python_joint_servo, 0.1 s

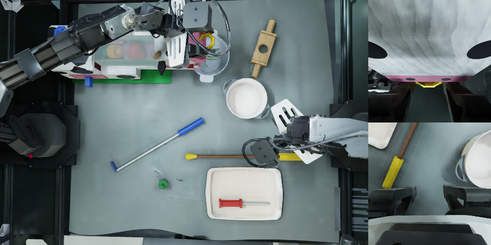R joints -3 -15 39 0 66 -33, 16 -226 114, 0 -3 -100, 86 51 -1, 40. L joints 34 11 5 -42 38 59, 223 -24 207, -1 -75 -66, 100 -1 0, 40. Camera 9 3 859, 3 5 -100, 0 -100 -5
right.servo_j([-0.058, -0.258, 0.684, -0.006, 1.161, -0.572])
right.gripper.move(0.040)
left.servo_j([0.594, 0.188, 0.094, -0.737, 0.669, 1.026])
left.gripper.move(0.040)

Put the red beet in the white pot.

right.gripper.move(0.041)
left.servo_j([0.641, 0.113, 0.230, -1.074, 0.607, 1.340])
left.gripper.move(0.033)
